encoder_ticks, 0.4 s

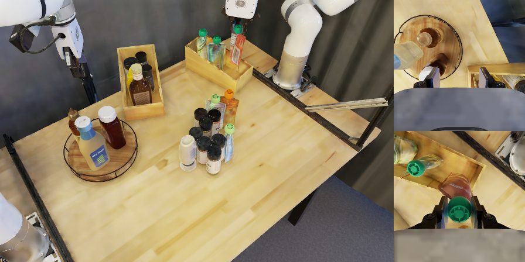R joints 153 52 -189 28 -8 79 114, 146 -368 244, 1 0 -100, -82 -57 -1, 30. L joints 3 -10 28 66 4 74 -116, 248 177 293, 0 0 -100, 85 -53 0, 56. Camera -526 371 890, 49 -40 -78, -63 -77 0
3789,2642,-106,2363,1957,2951,3349,30,2085,1934,2371,2805,2092,2892,726,56

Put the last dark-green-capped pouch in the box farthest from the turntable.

3785,2637,-113,2345,1953,2929,3347,14,2086,1934,2371,2804,2092,2892,726,56
